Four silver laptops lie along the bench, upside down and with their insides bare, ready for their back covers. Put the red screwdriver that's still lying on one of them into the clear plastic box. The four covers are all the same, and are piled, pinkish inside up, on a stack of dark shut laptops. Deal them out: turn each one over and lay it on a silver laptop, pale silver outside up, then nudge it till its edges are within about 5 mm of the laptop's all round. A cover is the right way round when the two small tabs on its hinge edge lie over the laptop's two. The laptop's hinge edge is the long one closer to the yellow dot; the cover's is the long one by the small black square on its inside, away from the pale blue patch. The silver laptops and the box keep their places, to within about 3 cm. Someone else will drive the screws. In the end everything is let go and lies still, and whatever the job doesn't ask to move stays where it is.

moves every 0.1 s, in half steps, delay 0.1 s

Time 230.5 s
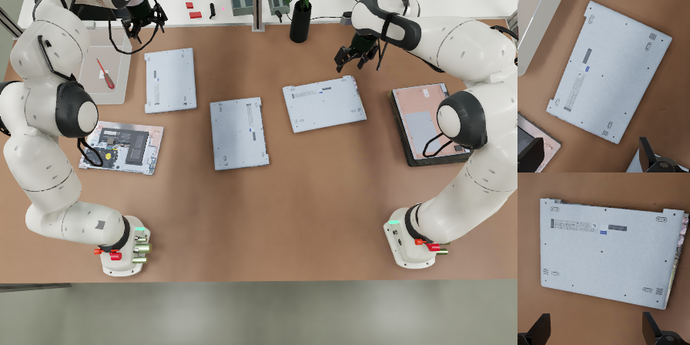C572 R582747427485597483594520529088e621642330 L401732453500600496584502554088e380652335

R505498499
R506498501
R506500501
R506500501
R506500501
R506500501
R506500501
R504498500
hold
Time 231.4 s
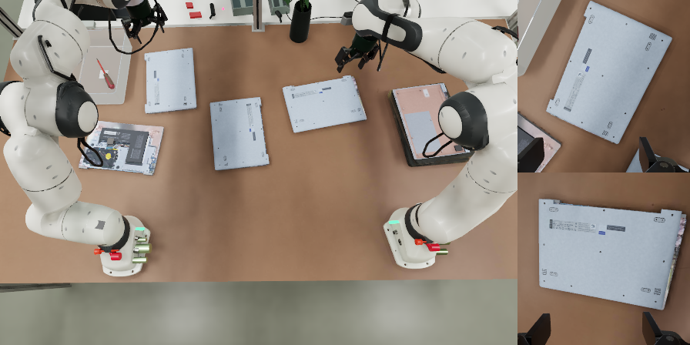C572 R582747427485598484594519529088e622642329 L401732453500600496584502554088e380652335

hold
hold
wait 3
R480512502502492501500
R460524501504482500500
R435538503506472501500
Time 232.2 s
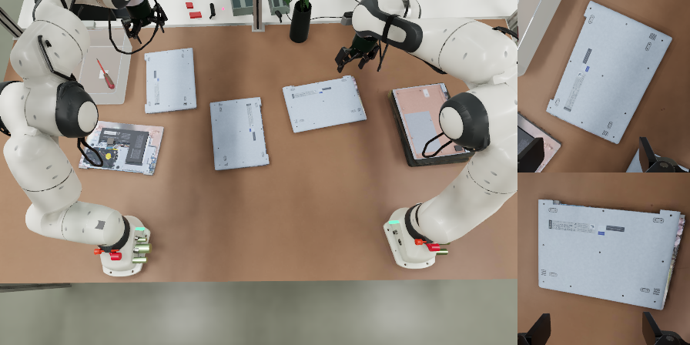C572 R582746427486598485594518530088e621642329 L401732453500600496584502554088e380652335

R420552506506464501500
R427554510506466501500
R426558514506464501500
R425558520506464501500
R418558523506462501500
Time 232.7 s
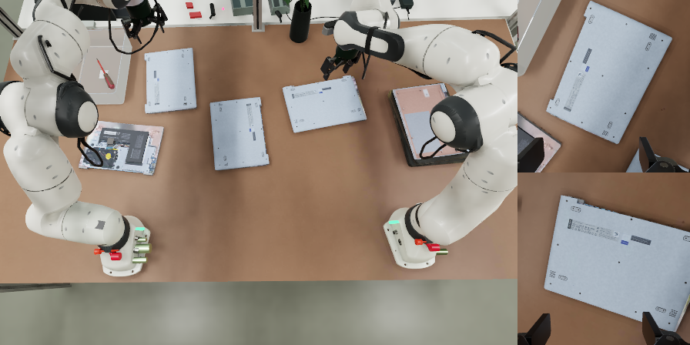C572 R568754425488599488586516548088e616644330 L401732453500600496584502554088e380652335

R436544525503470502500
R433548525503470502500
R432552527503468502500
R422558528506464501500
R436548525504472500500
